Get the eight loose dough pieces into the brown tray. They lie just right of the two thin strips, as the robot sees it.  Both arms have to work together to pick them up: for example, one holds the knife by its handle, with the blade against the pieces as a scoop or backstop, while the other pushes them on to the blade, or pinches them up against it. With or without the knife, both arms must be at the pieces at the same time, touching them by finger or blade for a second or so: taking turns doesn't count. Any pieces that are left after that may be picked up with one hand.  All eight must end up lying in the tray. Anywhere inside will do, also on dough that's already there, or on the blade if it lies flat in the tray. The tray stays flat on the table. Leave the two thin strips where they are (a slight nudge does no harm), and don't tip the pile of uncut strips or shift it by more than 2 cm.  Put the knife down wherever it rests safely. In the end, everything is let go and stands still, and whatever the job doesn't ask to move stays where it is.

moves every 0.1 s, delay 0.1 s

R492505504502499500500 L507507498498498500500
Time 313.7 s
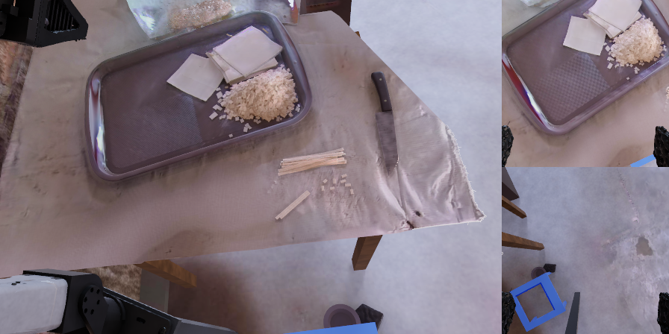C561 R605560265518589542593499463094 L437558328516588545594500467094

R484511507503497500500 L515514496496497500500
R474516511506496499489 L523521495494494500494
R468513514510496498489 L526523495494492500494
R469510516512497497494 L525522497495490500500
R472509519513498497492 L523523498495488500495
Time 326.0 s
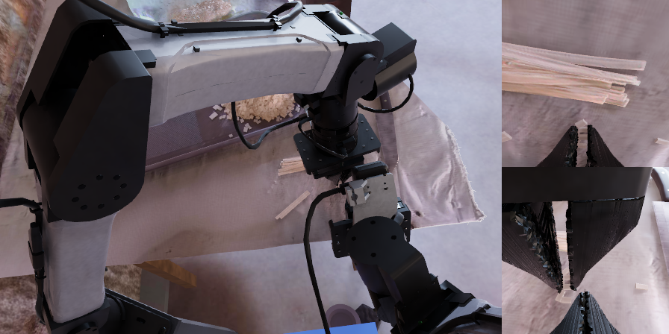C561 R516630306485542589599500517002 L512632309505599484597500526009

R506521490491499495500 L490509497499500505495
R506522490491499495500 L490509497499500505507
R506521490492499495500 L490509497499500505500
R505521490492499495500 L490509497499500505500
R505521490491499495500 L490509497499500505500
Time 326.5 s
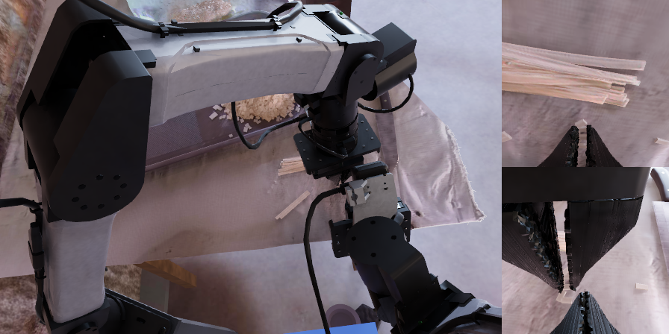C561 R516630306485542589599500517002 L512632309505599484597500526008

R506521490491499495500 L490509497499500505500
R506521490492499495500 L490509497499500505500
R506521490492499495500 L490509497499500505500
R506521490491499495500 L490509498499500504500
R502503497496500497500 L496496499499500502500
R498484503500500500500 L501484501500500500500
R496472501 L493471502
R494460500 L487458505
R480458503501496501500 L475457504
R465455509503493503500 L466455504504500496500
R453456514504490504500 L458455504506501495500
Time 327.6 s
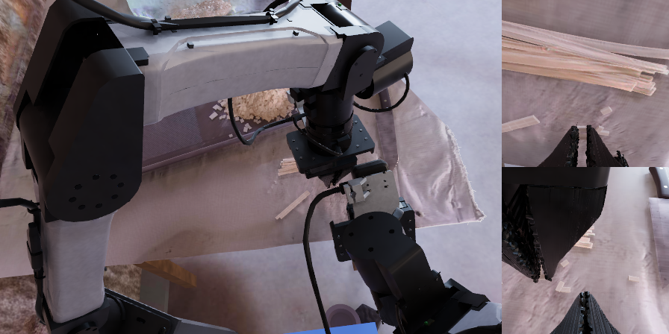C561 R515628304485549586598496519002 L506628307500598481596505527008

R461460513505492505500 L468463504505501496500
R459463513505491505500 L468472507506502496500
R456468514504490504500 L464480509506503497500
R446468517504488505500 L454482510507502497500
R455473514504490504500 L469479514508502495500
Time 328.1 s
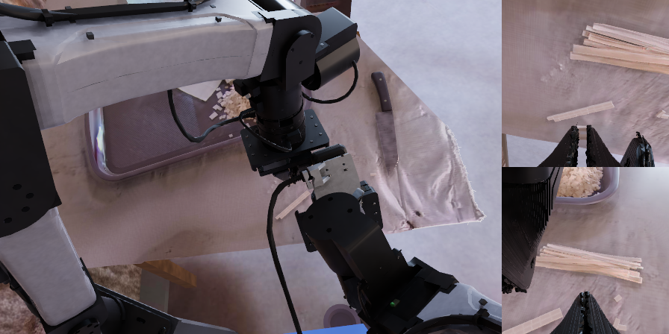C561 R501621308476548584596497529002 L490622306499598480596507528008

R458478515503489503500 L472479520510503494500
R458479519502488503500 L471482524510504495500
R450476525503487504500 L461485526509503496500
R459475521504489504500 L471484521509504496500
R460474522504489504500 L472484520509506496500
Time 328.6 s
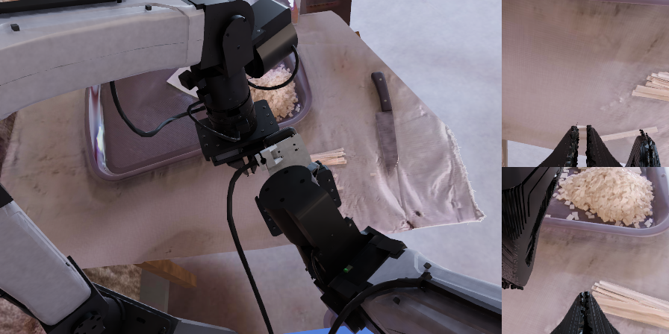C561 R489622313468550580592497539002 L478621311500598482595506531008

R459474525503488504500 L469484521509506496500
R452473531503487504500 L462485522509506496500
R461473526504489504500 L472484515508506496500
R463473525503489504500 L472484514508507496500
R463473528503489504500 L470485513507508497500
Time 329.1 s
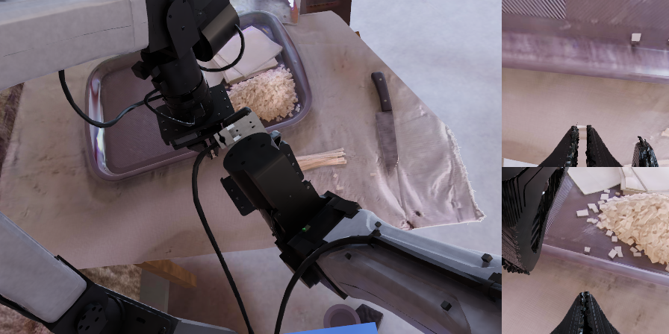C561 R476621319458552575586497550002 L464620320500599487594504533008

R457472534503488505500 L463485514506508497500
R467472529504491505500 L473485507505509497500
R470472530503491505500 L474485504504511497500
R469473533503491504500 L471485503503511498500
R463472540504489505500 L464485505503510498500
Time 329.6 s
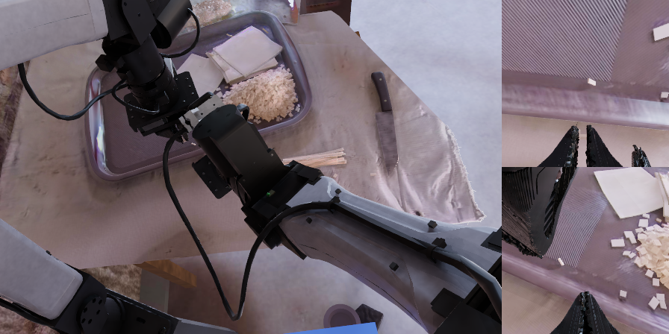C561 R461621327448554566578498563002 L449620329500600494593503536008

R474472534504492505500 L475485497501511497500
R484480530504493505500 L477485494500513497500
R490487530504493505500 L476485494499514497500
R488494533504493506500 L468485498500512497500
R492493528503495505500 L476485497500510497500
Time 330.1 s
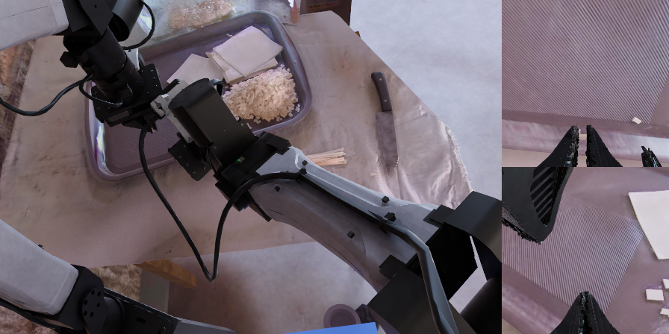C561 R452623335440554559570499571002 L435620333499600495594503533008

R493493516503494504500 L478495504503508498500
R490488508504493505500 L476504512506506498500
R488488506504492505500 L472512516507505498500
R489489507504494505500 L476521517507504499500
R492488507504495504500 L483526517508504499500
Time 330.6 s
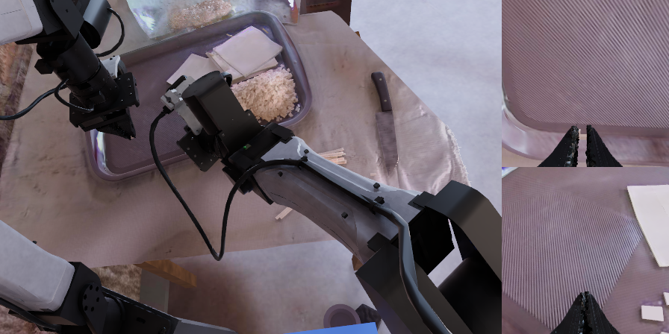C561 R451627337438555556567500574002 L427623333500600492596503529008

R494488506504497504524 L491516517509504499500
R495488506504497504524 L494505517509503500500
R495488505503497504514 L495496518509502500500
R494489504503497503500 L496495515508502500500
R494489504503497503500 L496495513507502500500
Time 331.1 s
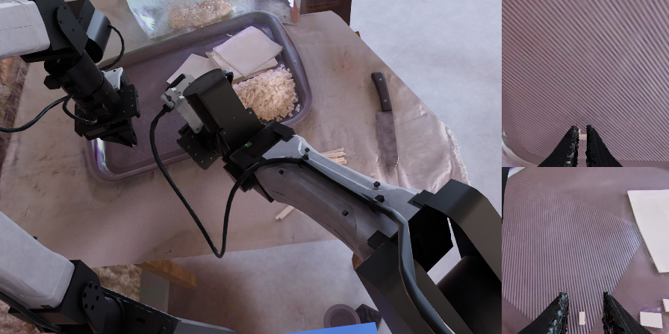C561 R451627338437554556567500575025 L424629334500600493596502527008

R494489504503497503500 L496494512507502500500
R494479504503497503500 L496494512507501499518
R494468504502497503500 L497494511507501499518
R503457500502497502500 L497494511507501499510
R512447496502496502500 L496494511506501500500
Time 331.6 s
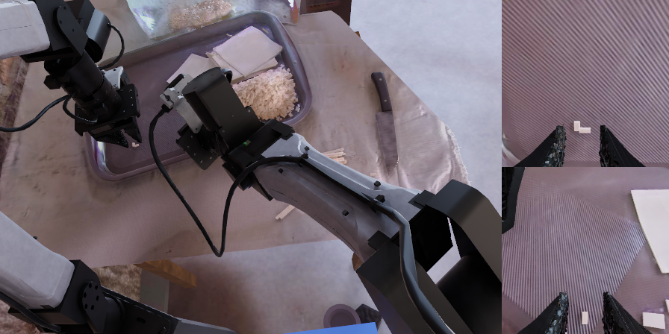C561 R451627338437555554565501576025 L424629334500600494596502527025

R518440494503497502500 L496494510506501500500
R529437490503497503500 L497489510506501500500
R534437488505497504500 L498484510506501500500
R537439486506497505500 L499478510506501500500
R524441494509497507500 L499478510506501500500
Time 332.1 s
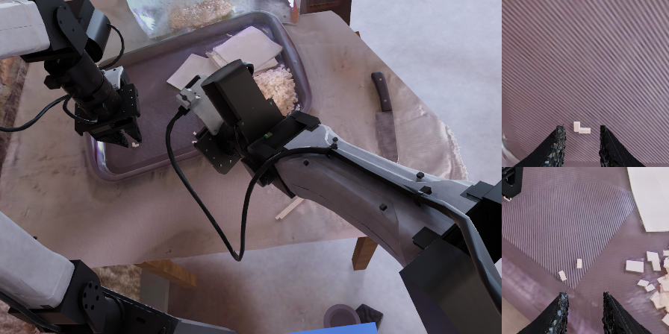C561 R464625330440564548564503577025 L424629334500600493596502527025

R521442496510497508500 L500469510507501500500
R522444494511497509500 L501461509507501500500
R530446489510497508500 L502454508507501499500
R521442497512497509500 L502457508508501499500
R520438500513497510500 L502460505508501499500
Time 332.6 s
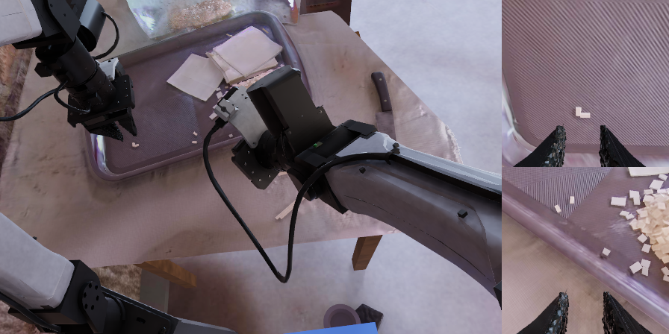C561 R476625323440567545563504578025 L424624335500600493596502527025

R522441497513497510500 L503464503507501500500
R530446490511496508500 L504464504507501500500
R521448496511497508500 L504467506508501500500
R521448497512497508500 L502471507508500499500
R523450493512496507500 L501475506508499499500
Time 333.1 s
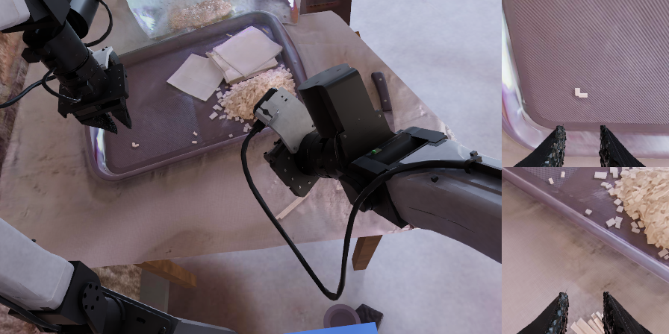C561 R488621318439566544562505578025 L425618334500600492597502526025

R531454487510496506500 L500477507508499500500
R522453495511496507500 L500478508508500499500
R522454495511496507500 L500478509509500499500
R524458490510496506500 L500478509509500499500
R532461485509496505500 L500478509509500499500
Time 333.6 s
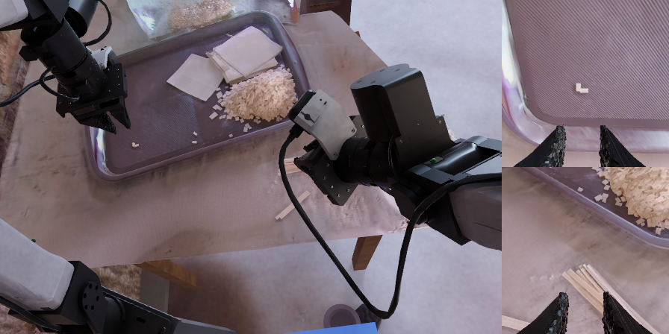C561 R500619313438565543561505579025 L425617334500600491597503526025

R523459491510496505500 L500478509509500499500
R523461491510496505500 L500479509509500499500
R526466486508495504500 L500478509509500499500
R534470480506495503500 L500478509509500499500
R526470486506496503500 L500478509509500499500
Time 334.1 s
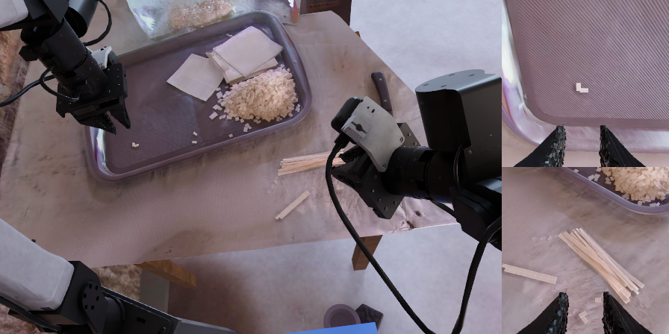C561 R513616307437564544560504580025 L425617334500600491597503526025

R524469484507495503500 L500479509509500499500
R526472481506494503500 L500479509509500499500
R534474477505495503500 L500481508508500499500
R526473483505496503500 L500484507507500500500
R522469482505495503500 L500485506506500500500
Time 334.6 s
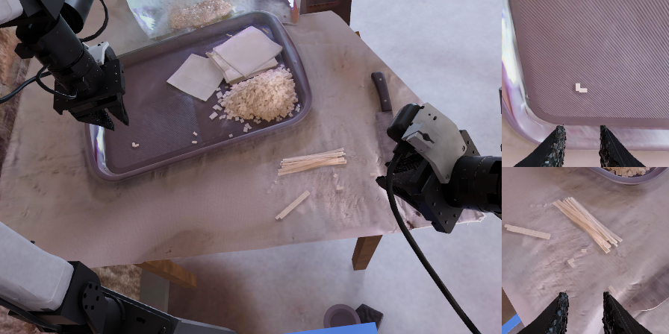C561 R528614302437564544559503580025 L425616335500600494597502526025

R519467482505494502500 L500485506506500499500
R521467481504494502500 L500485506506500499500
R520468483504495502500 L500486506506500500500
R512471485504495502500 L501486506506500500500
R507468489505495502500 L500486506506500499500
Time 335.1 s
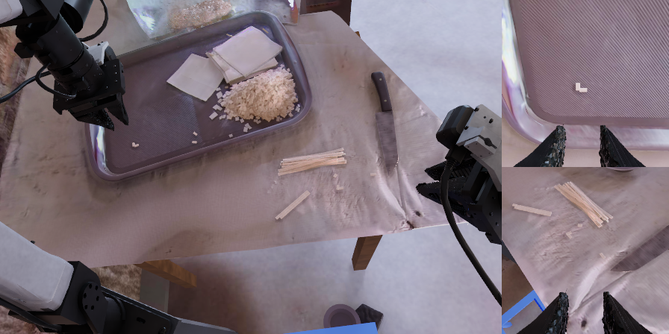C561 R538610296437566541557504582025 L425615335500600494597502526025

R503464493506496503500 L500486506506500499500
R503462497507496503500 L501486506506500499500
R502460500508497503500 L500486506506500500500
R502460500508497503500 L500486506506500500500
R502461499508497503500 L500486506506500499500
